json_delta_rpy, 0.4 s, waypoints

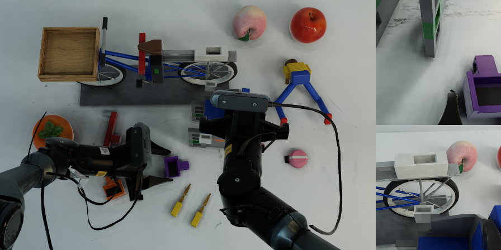R 415 -101 183, 86 -10 -51, -9 -100 5, 14. L 338 45 17, 10 -80 -59, -99 -12 -1, 51. Camera 96 -8 934, 34 1 -94, 2 -100 0

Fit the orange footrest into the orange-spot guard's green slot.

{"right": {"position": {"x": 1.3, "y": 0.0, "z": 1.2}, "rotation": {"roll": -0.5, "pitch": 1.9, "yaw": 0.5}, "grip": 0.00}, "left": {"position": {"x": -6.0, "y": 41.6, "z": 31.3}, "rotation": {"roll": -2.6, "pitch": 0.7, "yaw": 3.1}, "grip": 0.53}}
